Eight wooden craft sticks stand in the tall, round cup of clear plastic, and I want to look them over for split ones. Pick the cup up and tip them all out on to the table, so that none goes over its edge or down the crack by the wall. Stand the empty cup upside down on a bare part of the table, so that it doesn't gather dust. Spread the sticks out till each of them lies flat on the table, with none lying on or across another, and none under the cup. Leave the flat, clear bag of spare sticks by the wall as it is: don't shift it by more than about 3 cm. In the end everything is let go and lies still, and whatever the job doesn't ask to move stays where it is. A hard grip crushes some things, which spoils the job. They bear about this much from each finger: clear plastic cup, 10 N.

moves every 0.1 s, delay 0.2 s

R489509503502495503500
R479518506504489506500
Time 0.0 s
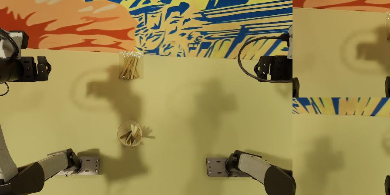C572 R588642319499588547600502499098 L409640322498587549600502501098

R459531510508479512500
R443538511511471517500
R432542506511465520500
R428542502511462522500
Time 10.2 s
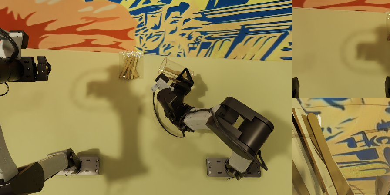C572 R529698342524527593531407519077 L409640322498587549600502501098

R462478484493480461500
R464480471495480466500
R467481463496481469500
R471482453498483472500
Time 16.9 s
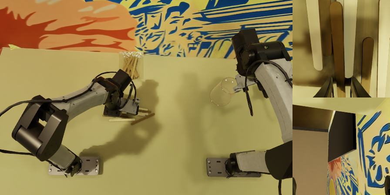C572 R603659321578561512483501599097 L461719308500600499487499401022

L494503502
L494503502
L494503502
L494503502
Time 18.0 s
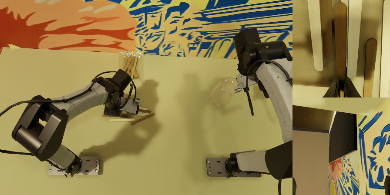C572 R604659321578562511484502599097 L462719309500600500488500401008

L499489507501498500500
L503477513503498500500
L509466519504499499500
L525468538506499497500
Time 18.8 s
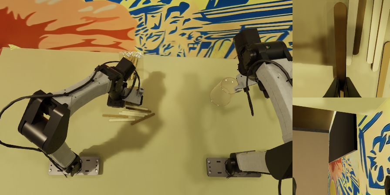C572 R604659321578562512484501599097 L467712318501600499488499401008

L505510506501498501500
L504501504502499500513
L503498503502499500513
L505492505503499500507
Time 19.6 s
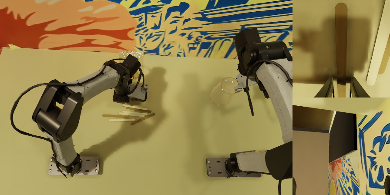C572 R604659321578562512484501599097 L469718322499600497489496401021

L526453496507502497500
L538450485508504496500
L545450480509505494500
L531468486507503496500
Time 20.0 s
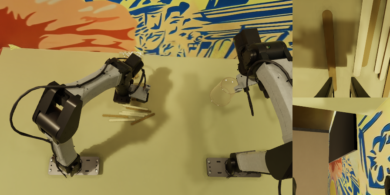C572 R604659321578562512484501599097 L472712318496600494486493401021

L514485493505499497500
L505491501504497498500
L502492502503497498500
L503490503504498498500
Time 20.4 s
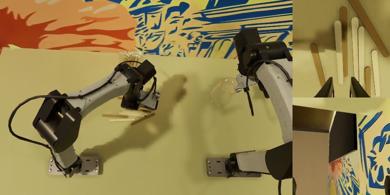C572 R604659321578562512484501599097 L480707311497600496480495402021

L503490503504498498500
L503490503504498498500
L502490503504498498500
L503489503504499498500
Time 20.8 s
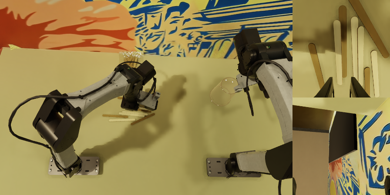C572 R604659321578562512484501599097 L480707311497600495481495402021

L502489503503499498500
L501491503503499499500
L501494503
L501497502
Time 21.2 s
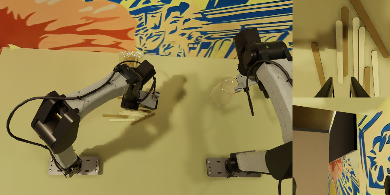C572 R604659321578562512484501599097 L480706312498600497482497402021

L501497502
L502498502
L502498502
L502498502
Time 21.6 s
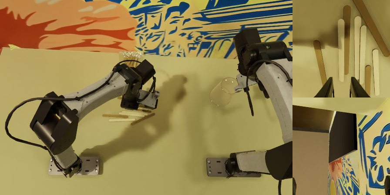C572 R604659321578562512484501599097 L480705312498600498483498402021

L502498502
L502498502
L502498502
L501499501
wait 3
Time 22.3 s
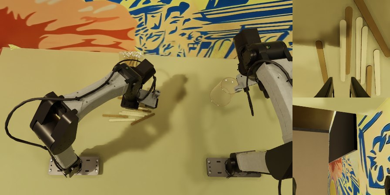C572 R604659321578562512484501599097 L480705312499600499483499402021

L499510501500500500485
L498521503500500500485
L497532500499500501495
L491542492496500504500
L488541489494500505500
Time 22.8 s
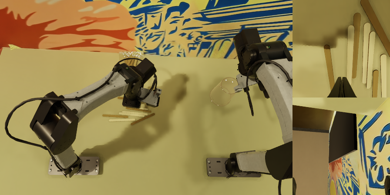C572 R604659321578562512484501599097 L483705315503600503483503402002

L487537488493500506500
L488529488493500506500
L489525489494500505500
L489523489494500505500
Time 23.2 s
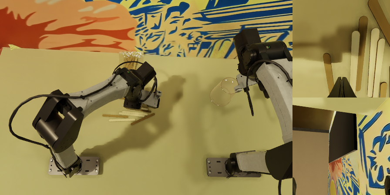C572 R604659321578562512484501599097 L483711315503600504483504402002

L488522489494500505500
L488522489494500505500
L488522489494500505500
L489521489494500505500
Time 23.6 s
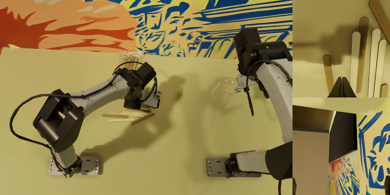C572 R604659321578562512484501599097 L483712315503600504483504402002

L491517491495500504500
L495509496497500502500
L498503499
hold
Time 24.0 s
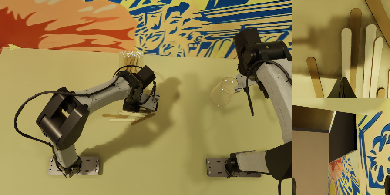C572 R604659321578562512484501599097 L480717313499600499483499402002

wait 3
L500504499
L500508499
L504507502
L508504505
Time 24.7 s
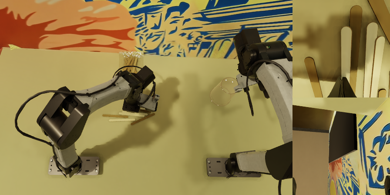C572 R604659321578562512484501599097 L480718313499600499483499402002

L513503508
L517503510
L514503507
L511502504
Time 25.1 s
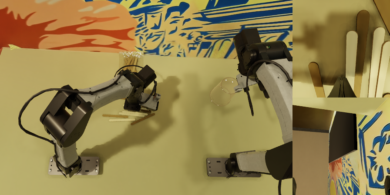C572 R604659321578562512484501599097 L481718314498600499483498402002

L511496505501500499500
L514490508502500498500
L511477506503500497500
L507465504503500497500
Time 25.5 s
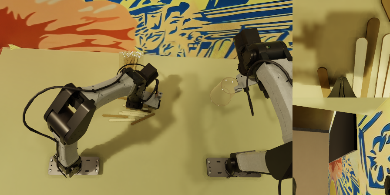C572 R604659321578562512484501599097 L483719316498600499483498402002

L483463493502498498519
L464462486503496497519
L445463479504494497510
L437469476503494498500
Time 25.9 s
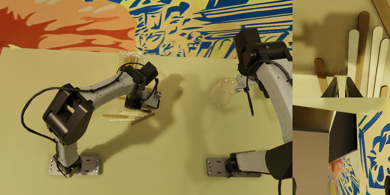C572 R604659321578562512484501599097 L480714314496600496484496401016

L436473476502495498500
L436475477503495498500
L460485486503498498500
L484495493503501498500
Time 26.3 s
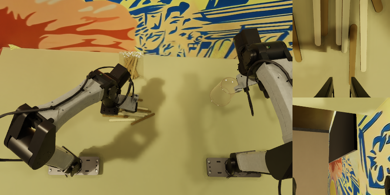C572 R604659321578562512484501599097 L457706306497600496494496400021

L498501498502503499500
L500501498
L501498500
L501497500
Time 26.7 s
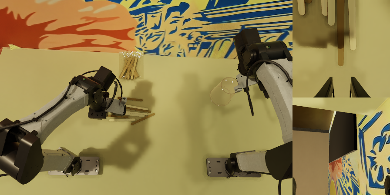C572 R604659321578562512484501599097 L450705303498600497494497400021

L501496500
L501496501
L501496501
L501496501
L501497500
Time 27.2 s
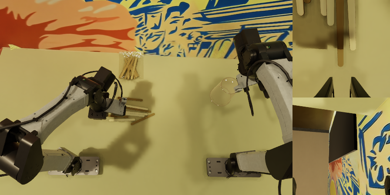C572 R604659321578562512484501599097 L450705303498600497494497400021

hold
hold
hold
hold
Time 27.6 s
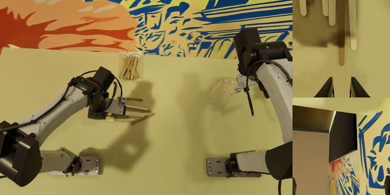C572 R604659321578562512484501599097 L450704303499600499494499400021

L524505507501502499485
L547509513502504498485
L551515514501504499495
L544516514501501499500
L522520505499498500500
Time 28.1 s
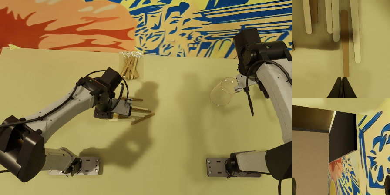C572 R604659321578562512484501599097 L458707305500600501488501401002

L507525497497497502500
L500523495497497502500
L497522492496498503500
L499515494496499503500
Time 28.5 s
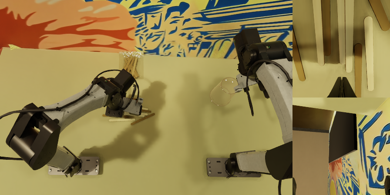C572 R604659321578562512484501599097 L465712307501600502487502401002

L500511496497499502500
L500509496497499502500
L500508496498499502500
L500508496497499502500
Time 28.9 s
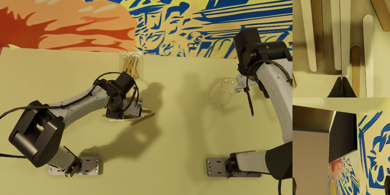C572 R604659321578562512484501599097 L464715306500600501488501401002

L500507496497499502500
L500506497
L501502498
hold
